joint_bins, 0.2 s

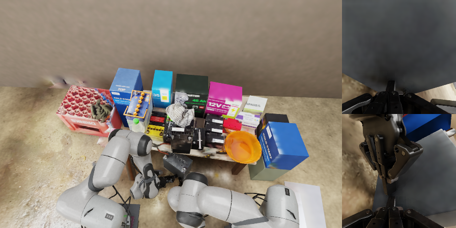R joints 77 89 -1 -107 -128 99 130, 302 6 61, 88 36 -30, 42 -32 85, 0. L joints -14 87 -7 -116 -144 102 143, 323 36 56, 49 -77 -41, -29 -58 76, 0. Camera -87 36 1490, 55 4 -83, 6 -100 -1

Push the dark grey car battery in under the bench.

127 129 127 127 128 126 129 0 128 128 127 129 128 128 128 0
